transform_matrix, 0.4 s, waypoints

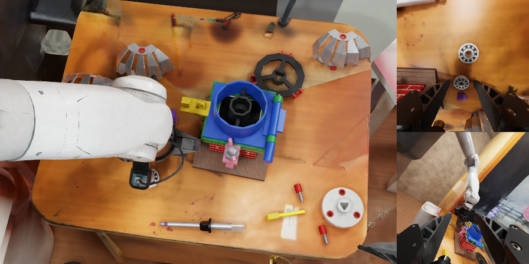R 204 -189 215, 37 93 8, 69 -33 64, 51. L 451 73 29, 24 -7 -97, 22 98 -1, 50. Camera 95 19 924, 39 -1 -92, -2 -100 0
right matrix: -0.619 0.693 0.368 0.204 0.184 -0.328 0.927 -0.189 0.763 0.642 0.075 0.215; gripper: 0.051
left matrix: -0.947 0.218 0.238 0.451 0.208 0.976 -0.067 0.073 -0.246 -0.014 -0.969 0.029; gripper: 0.050

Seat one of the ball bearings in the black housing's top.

left matrix: -0.945 0.222 0.240 0.453 0.212 0.975 -0.068 0.071 -0.249 -0.014 -0.968 0.024
